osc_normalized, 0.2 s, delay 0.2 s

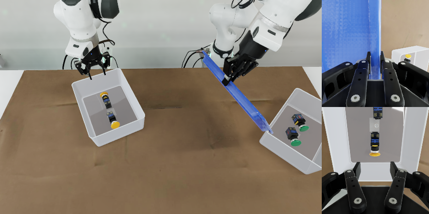R 386 -265 188, 0 0 -100, 41 -91 0, 58. L 579 216 356, 15 -33 -93, 35 -86 36, 17. Camera 1035 -26 874, -57 3 -82, 3 100 2

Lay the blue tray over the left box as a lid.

[0.000, 0.000, 0.000, 0.000, 0.000, 0.000, -0.33, -0.027, 0.154, 0.001, 0.007, 0.000, -0.134, 1.00]
